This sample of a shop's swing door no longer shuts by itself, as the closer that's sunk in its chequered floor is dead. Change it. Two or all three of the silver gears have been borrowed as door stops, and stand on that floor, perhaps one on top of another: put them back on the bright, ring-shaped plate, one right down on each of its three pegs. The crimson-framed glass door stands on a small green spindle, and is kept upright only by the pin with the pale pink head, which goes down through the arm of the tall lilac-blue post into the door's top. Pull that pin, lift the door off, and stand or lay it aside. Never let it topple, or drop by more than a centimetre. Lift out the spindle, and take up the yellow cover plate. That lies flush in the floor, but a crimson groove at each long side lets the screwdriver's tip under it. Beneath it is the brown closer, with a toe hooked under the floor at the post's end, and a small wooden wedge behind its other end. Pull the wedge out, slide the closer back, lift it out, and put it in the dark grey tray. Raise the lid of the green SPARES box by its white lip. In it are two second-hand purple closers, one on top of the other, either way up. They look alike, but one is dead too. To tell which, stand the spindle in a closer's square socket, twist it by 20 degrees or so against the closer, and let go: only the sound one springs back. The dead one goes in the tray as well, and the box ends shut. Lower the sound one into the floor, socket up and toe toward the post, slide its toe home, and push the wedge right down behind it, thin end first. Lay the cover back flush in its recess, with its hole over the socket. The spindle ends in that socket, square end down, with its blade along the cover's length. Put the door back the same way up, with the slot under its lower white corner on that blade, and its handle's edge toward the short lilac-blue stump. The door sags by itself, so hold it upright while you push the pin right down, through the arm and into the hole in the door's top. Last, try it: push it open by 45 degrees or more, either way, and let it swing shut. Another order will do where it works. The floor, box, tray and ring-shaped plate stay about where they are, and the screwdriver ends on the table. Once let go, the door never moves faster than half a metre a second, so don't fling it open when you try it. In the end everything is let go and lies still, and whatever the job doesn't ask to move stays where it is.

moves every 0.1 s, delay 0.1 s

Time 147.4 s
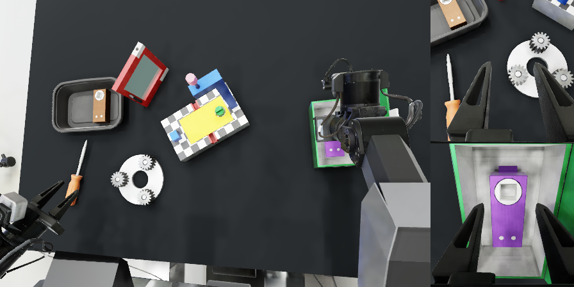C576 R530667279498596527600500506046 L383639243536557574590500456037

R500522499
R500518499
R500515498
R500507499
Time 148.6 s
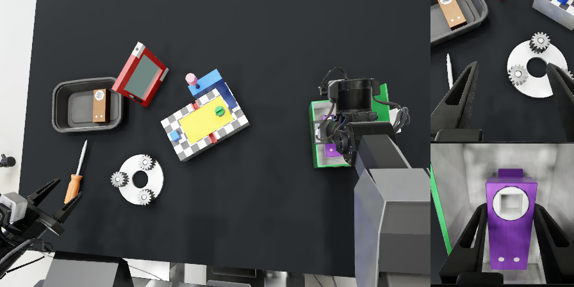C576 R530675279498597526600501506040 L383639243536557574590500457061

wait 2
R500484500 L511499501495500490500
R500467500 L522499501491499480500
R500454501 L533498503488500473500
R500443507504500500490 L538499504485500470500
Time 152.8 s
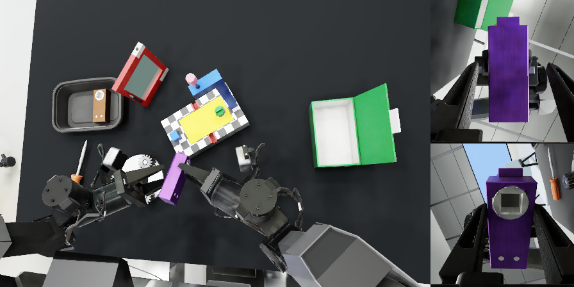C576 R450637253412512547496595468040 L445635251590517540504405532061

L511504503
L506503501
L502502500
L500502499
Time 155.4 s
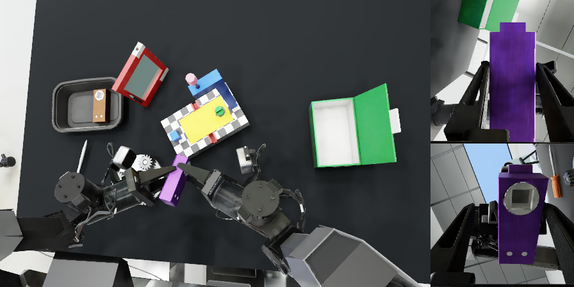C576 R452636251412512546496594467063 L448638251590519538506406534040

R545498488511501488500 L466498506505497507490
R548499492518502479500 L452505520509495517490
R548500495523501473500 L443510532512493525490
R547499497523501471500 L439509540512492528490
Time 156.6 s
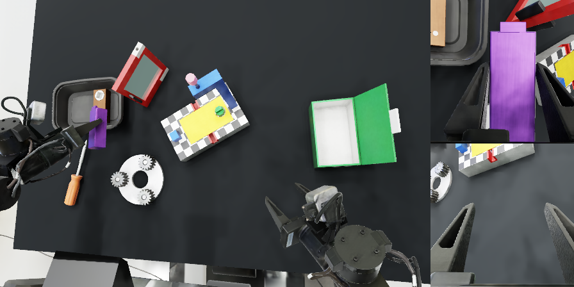C576 R502640243448554566585536538063 L387651284535571561588452505040

R530499498510500477500 L444516533500499527490
R522499499507501483500 L451515529499500524490
R515499499505501489500 L455515526499500521490
R509500499502501494500 L466517519499500515490
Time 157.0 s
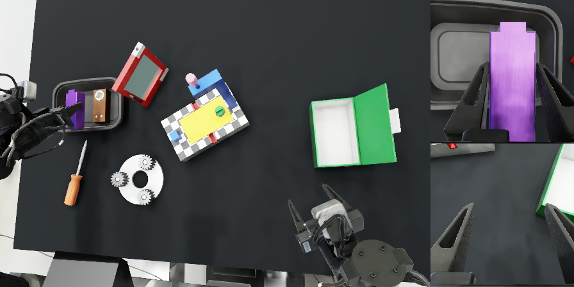C576 R512639242463557573590505542063 L367656297508577563599488502040

R505501500 L475520513499499510490
R503501500 L485519508499499505490
R502501500 L490515505
L492511504
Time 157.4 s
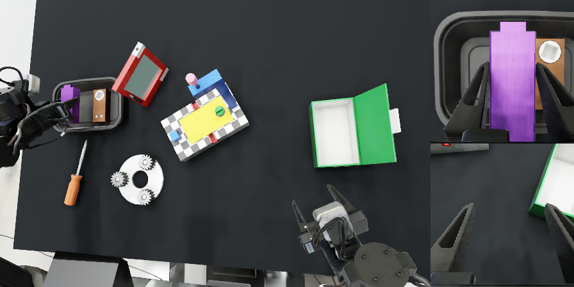C576 R513639242465558574591501542063 L359663302499578563600500502040

L492510503
L495507502
L496504500
L497501500
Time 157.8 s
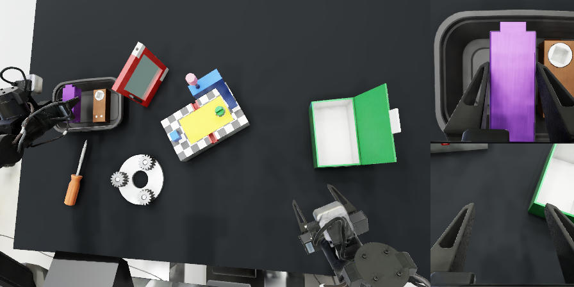C576 R514640242466558574591501541063 L358665303499578563600500502040

L497500500
L498500500
L498500500
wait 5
L497511500
L495521501
L497529499
L499532497
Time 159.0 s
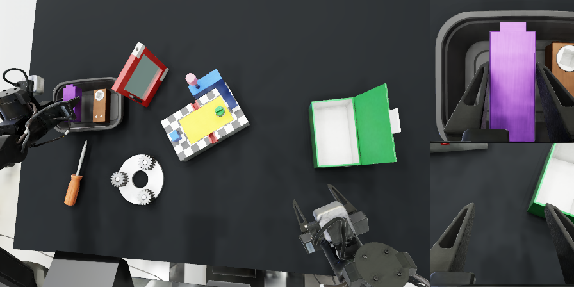C576 R514640242466558574591501541063 L356669304498577564600501503040

L501524497
L502518498
L502509499
L501504499
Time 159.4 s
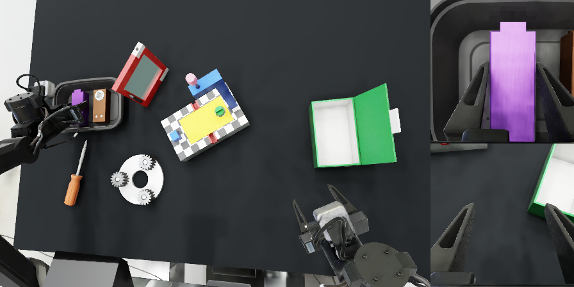C576 R514640242466558574591501541063 L356677303498578563600501503040

hold
L502501499
L502501499
L501501499
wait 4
R500500500500500500460 L501501500499500499514
R500500500500500500460 L501501500500500499509
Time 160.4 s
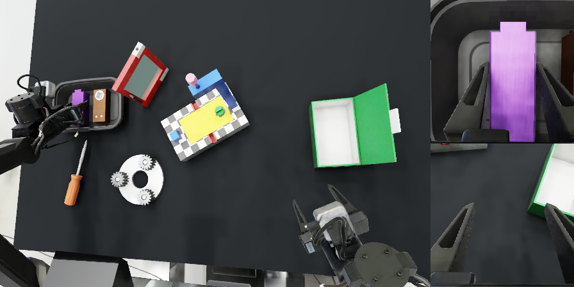C576 R514640242466558574591501541056 L356677303498578563600501503040

R500500500500500500460 L501501500500500500507
R500500500500500500469 L500501499
R500500500500500500482 L500502498
hold
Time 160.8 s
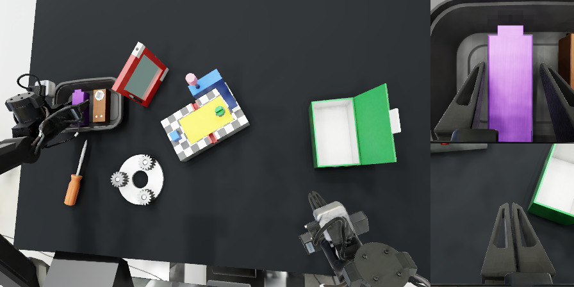C576 R514640242466558574591501541001 L356677304498577564600500503049

hold
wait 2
R517499514499506498500 L499493500
R535498527498513496500 L499485500
R554498540497519495500 L500479501
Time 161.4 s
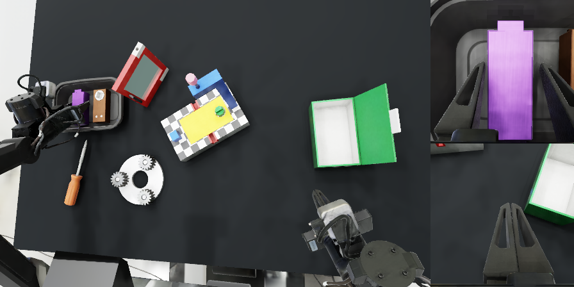C576 R517638245470558576593500537000 L356677303498578562600500503049

R560501544495518496500 L500475503
R566502546495517497500 L503468494501502500500
R565502545495514500500 L506461486502504500500
R560503540496511501500 L515460467504508500500
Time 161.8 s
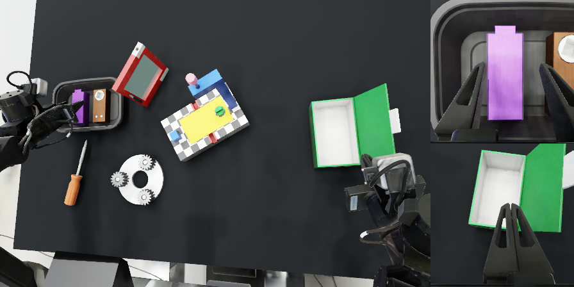C576 R539636261489562578599497517000 L357668301500578562600499501049

R553504536497508502500 L523465449505511499500
R540509527498506503500 L527469439506513499500
R531513521498505503500 L528467439508513499500
R516516511499502502500 L528467439509513498500
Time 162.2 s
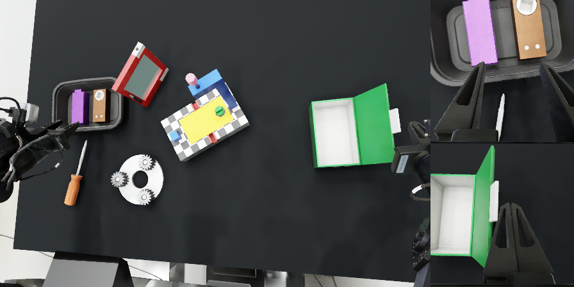C576 R558637274496564577600498507000 L365657282510575565599498486049

R506516505 L528468439510514498500
R500511501 L526469442511513499500
R499505500 L525471445512512499500
R498502501 L522474454512511498500
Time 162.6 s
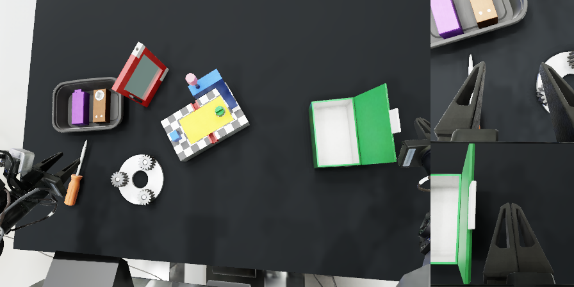C576 R561642275496564576600499505000 L376647258524568569595498469049

R498501501 L519478462511509497500
R498501501 L512484474508506498500
R498501501 L509489481506505499500
L504494490504503500500
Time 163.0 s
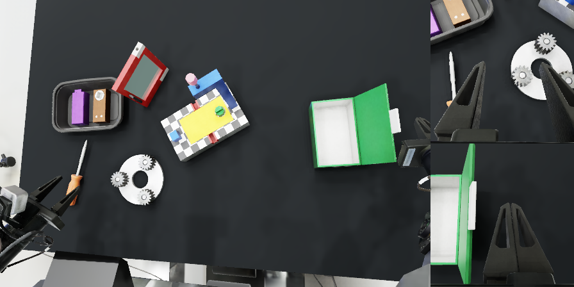C576 R561642276496564577600499506000 L382640245534559574591499459049

L502497496
L501499500
hold
hold
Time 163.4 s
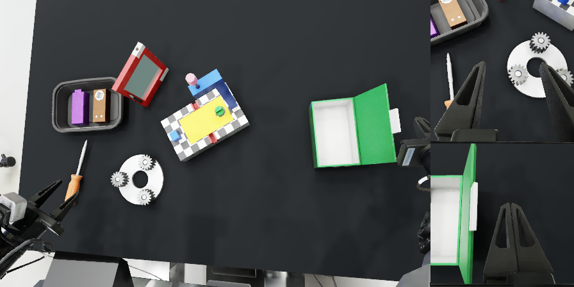C576 R561642276496564577600500506000 L383639243535557574590500457049

hold
hold
R498512499
R497525498
R485517496
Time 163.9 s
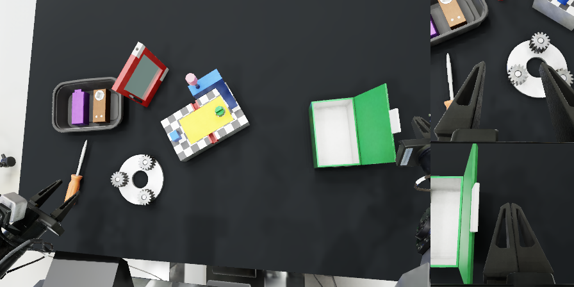C576 R560644276496563578600499506000 L383639243536557574590500457049

R473501496
R463486497
R459480498
R456486498
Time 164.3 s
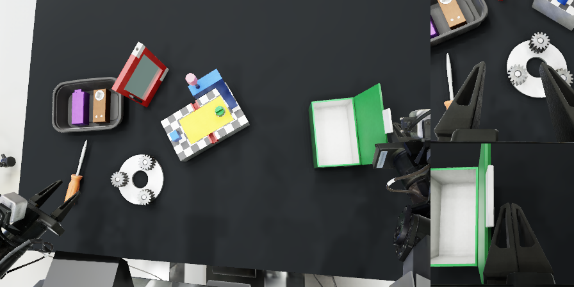C576 R549645274497565576600500504000 L383639243536557574590500457049

R455492497
R455502496500497501500
R455508497500497501500
R458516497500497501500
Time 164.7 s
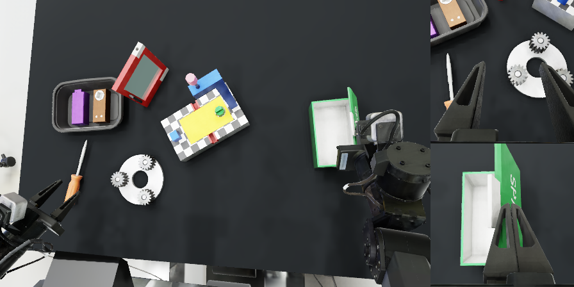C576 R535644274498564576600499504000 L383639243536557574590500457049

R460523496500497502500
R466532496
R471538496497498500500
R480538496497499500500
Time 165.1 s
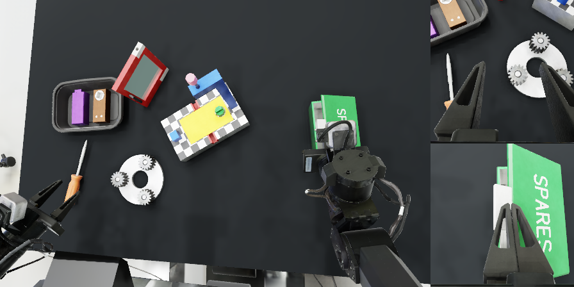C576 R521653274496562578600500505000 L383639243536557574590500457049

R486537497
R493529497
R496522497
R499512498
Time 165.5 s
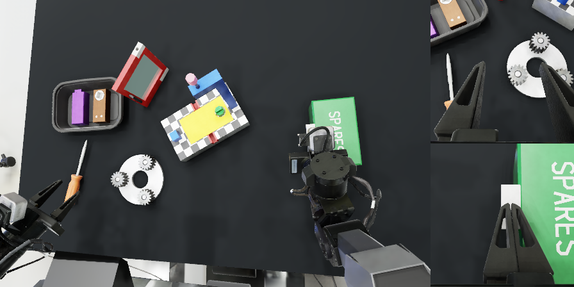C576 R517662273495563578600501506000 L383639243536557574590500457049

R500508498
R501508497
R501508497497499499500
R501508497497499499500
R501508496
R500508497
R500507497
R501500497 L506498518500502499500
R501493496 L511496536499504498500
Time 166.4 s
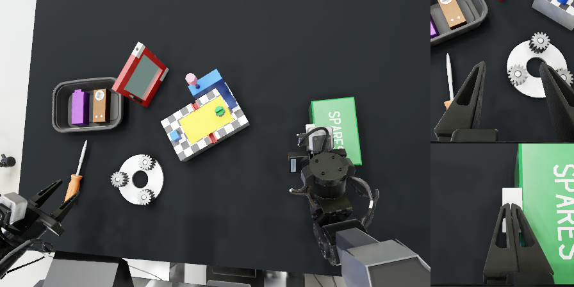C576 R517663274495562578600501506000 L383639244536557574590500456049

R500480490498498499500 L518496554499505498500
R499467486501495500500 L521498563499504498500
R497458471504489501500 L525499567500504498500
R496453459507484503500 L524500567501503498500
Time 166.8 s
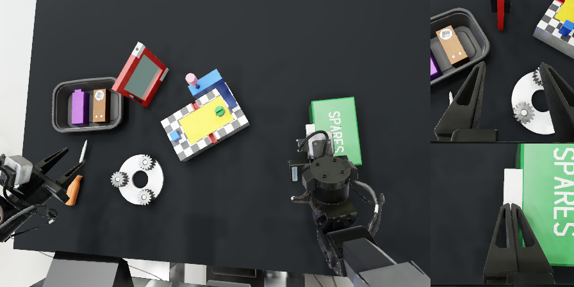C576 R516659267492568573599500511000 L390635264541554573588500452049

R498458453507484503500 L523501563502502498500
R500461457508486502500 L522502560502501498500
R501467465508490502500 L520502553502501498500
R501472471508492502500 L517502547503501498500
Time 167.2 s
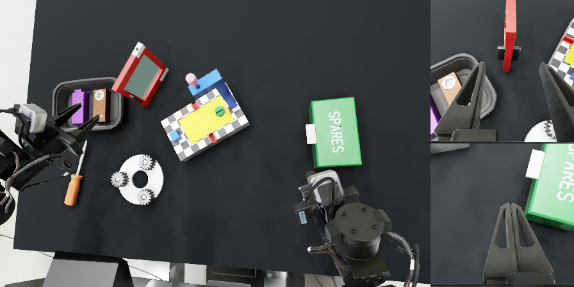C576 R514645248472563573594502535000 L399633291544548576586501450049

R501479480507494501500 L515508536
R501484487506496500500 L514514527
R501489494504498500500 L512515516
R500493498 L510513510
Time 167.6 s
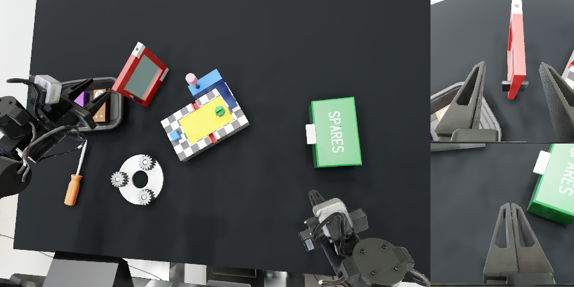C576 R514641242467559573591501541000 L404635301544547576586501449049

R500494500 L508510506
R501494501 L508508505
R500494501 L505505503
R500494502 L502502502
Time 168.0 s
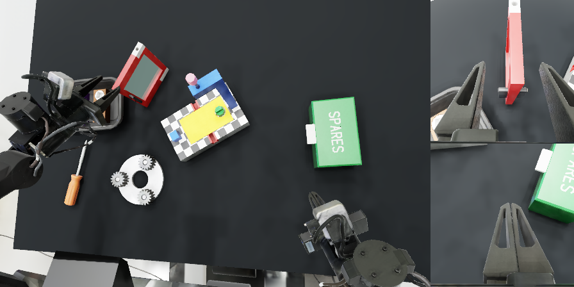C576 R514641242466559573591501541000 L406639303545548576586501449049

R500496501
R500497501
R500498501
hold
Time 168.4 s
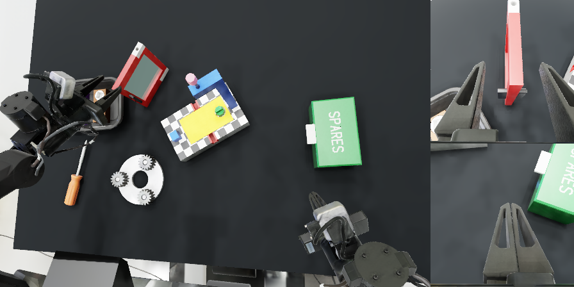C576 R514640242466559574591501541000 L407639303545547576586500449049

hold
hold
L504505504
L508510507
L510514508
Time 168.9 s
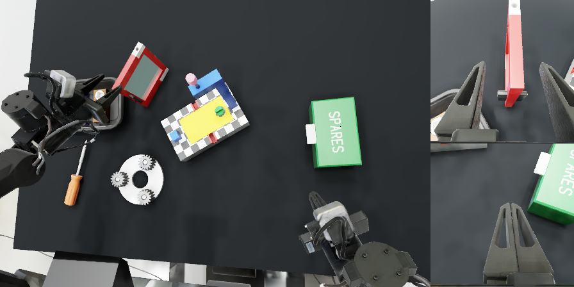C576 R514640242466558574591501541000 L407639304545547576586500449049

L510515508
L509514509
L508514510
L506513508
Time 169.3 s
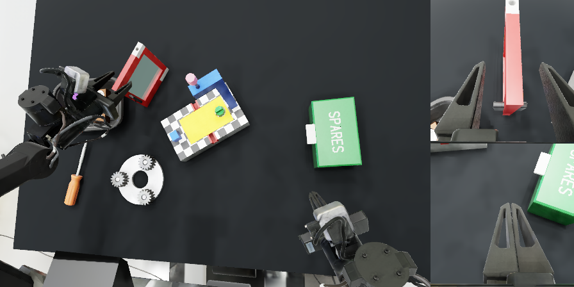C576 R514640242466558574591501541000 L411644307545547576586500449049

L504510506
L503505503
L502501501
hold
